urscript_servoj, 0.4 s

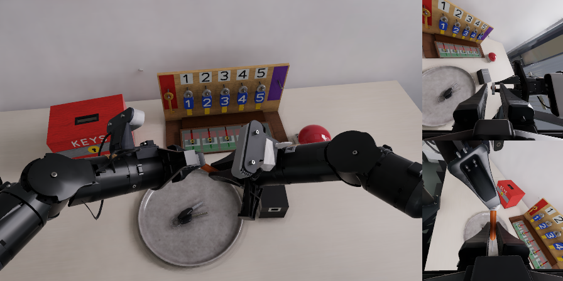R joints 23 81 -57 58 37 -86, 285 -20 254, 34 76 -55, 94 -30 16, 11. L joints -29 79 -58 -59 35 18, 291 25 286, 41 -76 -50, -33 -64 70, 25. Camera 14 24 698, 61 -7 -79, -12 -99 0
servoj([0.3947, 1.4177, -0.9989, 1.0132, 0.6391, -1.5012]) # right
rq_move(226) # right
servoj([-0.4976, 1.3794, -1.0149, -1.0360, 0.6157, 0.3118]) # left
rq_move(190) # left

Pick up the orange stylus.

servoj([0.3949, 1.4201, -0.9990, 1.0127, 0.6469, -1.4999]) # right
rq_move(255) # right
servoj([-0.4909, 1.3842, -1.0172, -1.0504, 0.6247, 0.3209]) # left
rq_move(255) # left
